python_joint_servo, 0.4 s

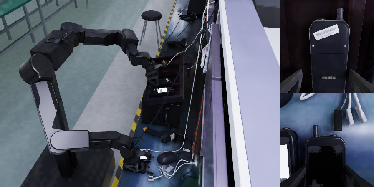R joints -39 39 57 -74 -62 -28 54, 625 -309 30, 35 -1 -94, -1 -100 0, 54. L joints 74 -31 -83 97 73 71 -66, 653 163 257, 45 5 -89, 9 -100 -1, 72. Torso joints 10. Base. Camera 804 -1117 1143, -16 78 -61, 98 20 0
right.servo_j([-0.674, 0.675, 0.998, -1.291, -1.076, -0.489, 0.947])
right.gripper.move(0.054)
left.servo_j([1.288, -0.539, -1.441, 1.697, 1.270, 1.234, -1.157])
left.gripper.move(0.072)
torso.move(0.010)
base.move(0.000, 0.000, 0.000)

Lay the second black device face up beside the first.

right.gripper.move(0.013)
left.servo_j([1.280, -0.537, -1.434, 1.697, 1.267, 1.233, -1.157])
left.gripper.move(0.073)
